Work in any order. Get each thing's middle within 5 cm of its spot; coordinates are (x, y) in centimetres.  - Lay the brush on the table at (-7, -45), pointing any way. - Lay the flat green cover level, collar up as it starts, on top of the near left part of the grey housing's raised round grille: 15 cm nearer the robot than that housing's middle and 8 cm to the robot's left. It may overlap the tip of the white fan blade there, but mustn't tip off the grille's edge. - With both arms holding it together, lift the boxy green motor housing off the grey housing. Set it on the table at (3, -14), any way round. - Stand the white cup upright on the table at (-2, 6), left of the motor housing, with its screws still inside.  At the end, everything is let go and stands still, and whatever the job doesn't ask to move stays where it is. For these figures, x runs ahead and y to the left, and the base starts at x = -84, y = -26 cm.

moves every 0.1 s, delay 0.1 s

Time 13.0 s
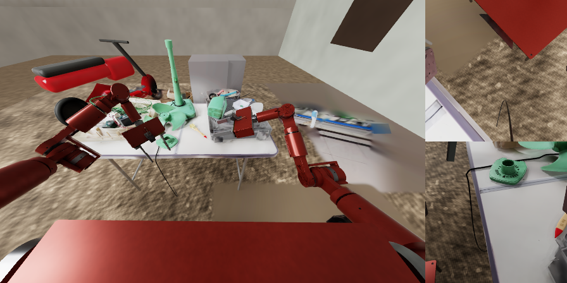C546 R506596366411543517518500598094e592600302 L437622342538586467434500425094e378571311 E500546

B518497497
B518497497
B518496497
B518496497
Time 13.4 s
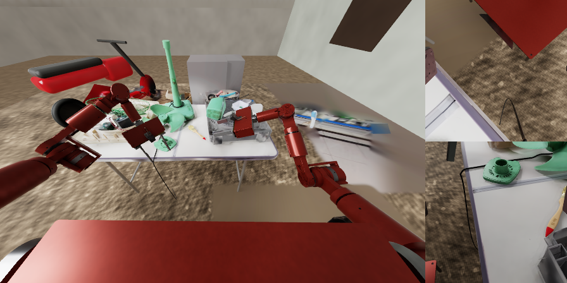C546 R506596366411543517518500598094e592600302 L437622342538586467434500425094e378571311 E500546

B518496497
B518496497
B518496496
B517496497
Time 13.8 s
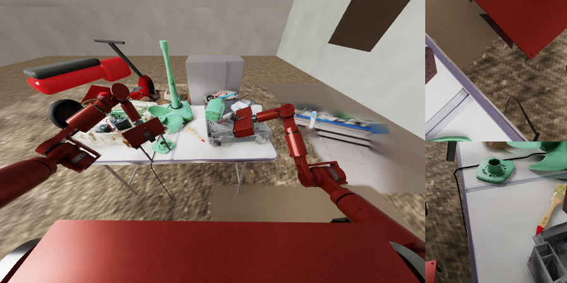C546 R506596366411543517518500598094e592600302 L437622342538586467434500425094e378571311 E500546

B517496497
B517496497
B518496497
B518497497
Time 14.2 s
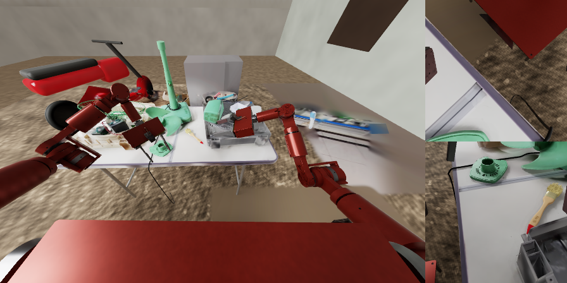C546 R506596366411543517518500598094e592600302 L437622342538586467434500425094e378571311 E500546

B518497497
B518497497
B518496497
B518496497
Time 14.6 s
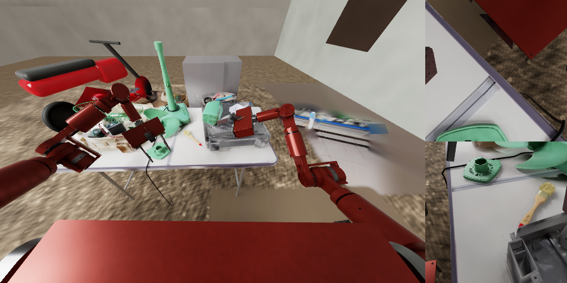C546 R506596366411543517518500598094e592600302 L437622342538586467434500425094e378571311 E500546

B518496497
B518496497
B518496497
B517496497
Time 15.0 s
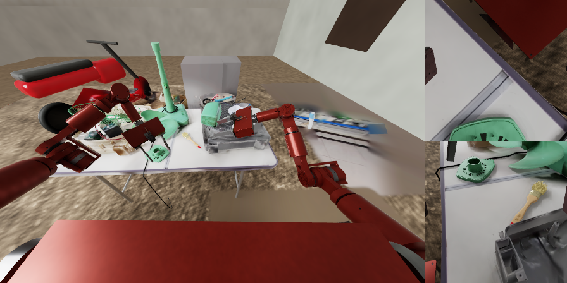C546 R506596366411543517518500598094e592600302 L437622342538586467434500425094e378571311 E500546

B517496497
B517496497
B518496497
B518497497
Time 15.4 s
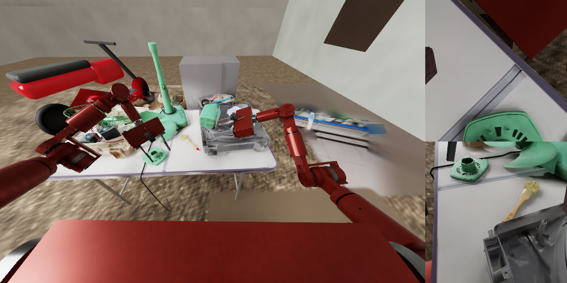C546 R506596366411543517518500598094e592600302 L437622342538586467434500425094e378571311 E500546

B518497497
B518497497
B518496497
B518496497
